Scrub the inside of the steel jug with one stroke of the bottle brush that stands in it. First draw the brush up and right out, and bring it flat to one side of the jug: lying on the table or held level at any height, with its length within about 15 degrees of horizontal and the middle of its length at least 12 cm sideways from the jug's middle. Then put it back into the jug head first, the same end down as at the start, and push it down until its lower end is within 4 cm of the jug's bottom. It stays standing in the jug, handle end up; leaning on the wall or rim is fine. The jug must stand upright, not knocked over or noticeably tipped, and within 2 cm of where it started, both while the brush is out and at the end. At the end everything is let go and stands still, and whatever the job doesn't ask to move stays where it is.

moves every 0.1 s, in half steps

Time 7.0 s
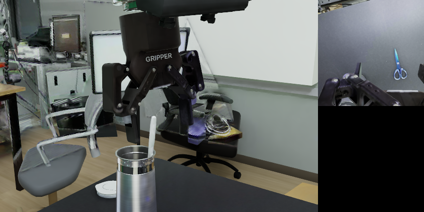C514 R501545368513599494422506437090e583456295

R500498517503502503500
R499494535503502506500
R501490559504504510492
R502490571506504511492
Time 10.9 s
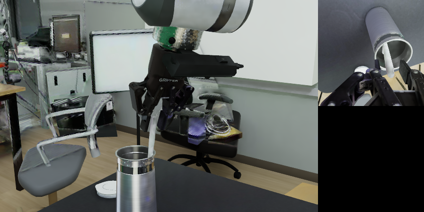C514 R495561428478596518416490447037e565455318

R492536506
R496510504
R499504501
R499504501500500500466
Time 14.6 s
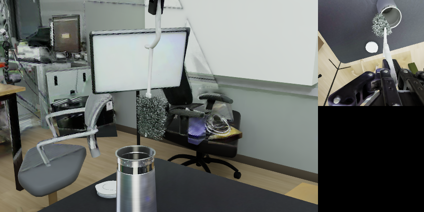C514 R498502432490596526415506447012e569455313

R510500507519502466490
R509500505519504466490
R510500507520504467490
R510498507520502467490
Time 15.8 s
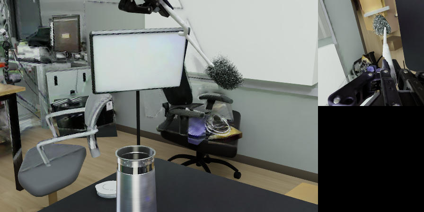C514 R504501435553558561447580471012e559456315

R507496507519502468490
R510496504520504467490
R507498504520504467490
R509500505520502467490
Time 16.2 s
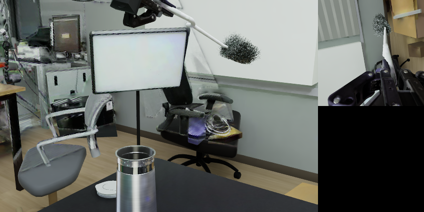C514 R506500436566534567468593484012e554457318

R510496507520502467490
R509496505520502467490
R504498504516504471490
R504498504515502476490
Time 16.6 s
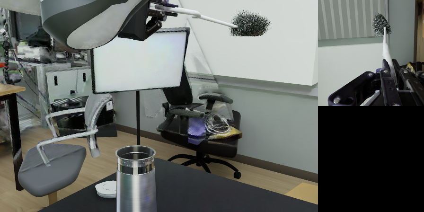C514 R507500437572509569490599497012e550458321

R504496501508502486490
hold
hold
hold
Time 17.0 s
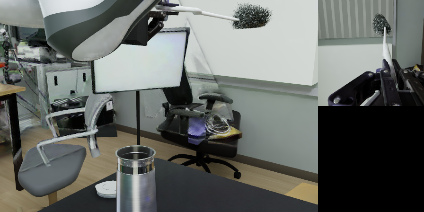C514 R508499437572504569494600500012e549459321

hold
hold
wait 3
R497502500495500509490
R496502499490498516490
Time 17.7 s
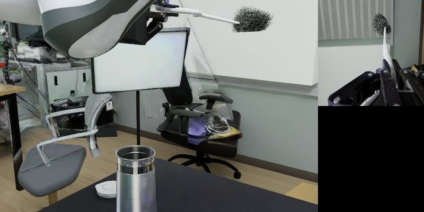C514 R507500437572509569490599498012e550459321

R493500499485498527490
R496502496481498532490
R491504497480498533490
R491502497481496532490
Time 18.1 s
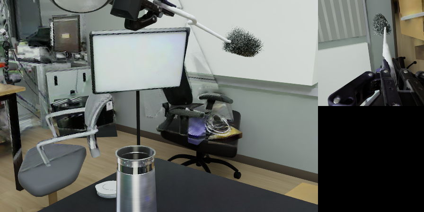C514 R506500436566534567468593484012e554457318

R493504496480496533490
R493502496480498533490
R493502496480498533490
R490504496481498532490
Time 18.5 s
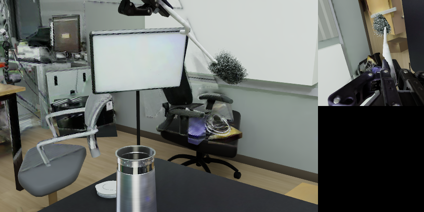C514 R504501435554558561447579471012e559456316

R493504496481498534490
R493502496481498534490
R491502497480496533490
R490502496481496532490
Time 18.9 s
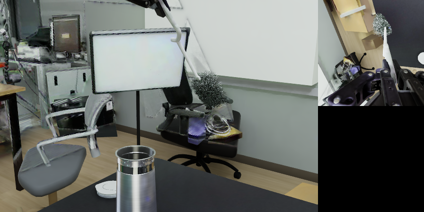C514 R502502434536578551430559460012e563455314

R490502496481498534490
R491502495481498534490
R491502495480496533490
R490500496481496532490
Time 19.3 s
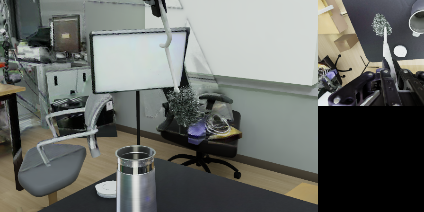C514 R499502433514591539419533452012e566455313

R490500496482498533490
R490500496482498533490
R490500493481498534490
R490500493480498533490
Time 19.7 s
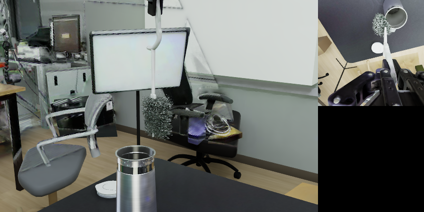C514 R497502431491596525415505448012e568455314

R493500496484498529490
R493500499486498526490
R496500499493498513490
hold
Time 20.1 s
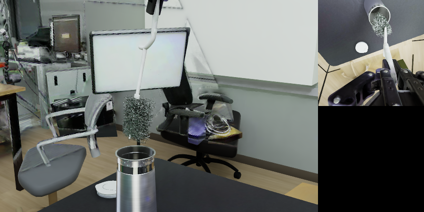C514 R496502431477596517416489447012e569455314

hold
hold
hold
hold
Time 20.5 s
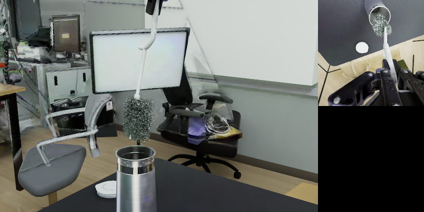C514 R496502431477596517416490447012e569455314

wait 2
R500512500
R501524501504502501490
R504546501
R503556497
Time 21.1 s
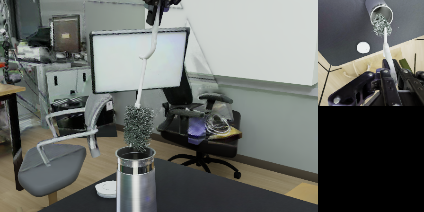C514 R496509431477595519415490448012e570455313

R503564497
R500568500
R500556500
R500554500
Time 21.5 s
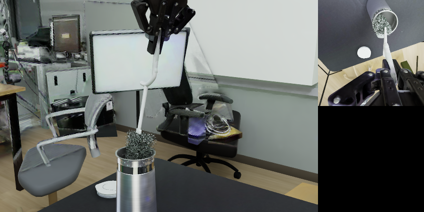C514 R497522431478595519415491448012e571455313

R499558499
R499570499
R499570501
R500566500
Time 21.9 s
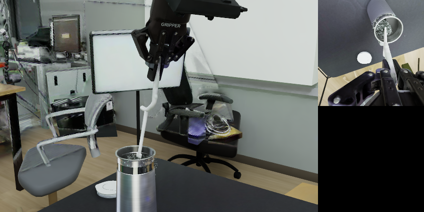C514 R497536431478596519415491448012e569455314

R500564500
R497568500
R494568497
R494554497
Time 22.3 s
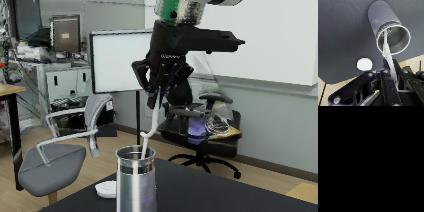C514 R497548431478596519415491448012e567455316

R493552496
R490556493
R490558493
R491546497
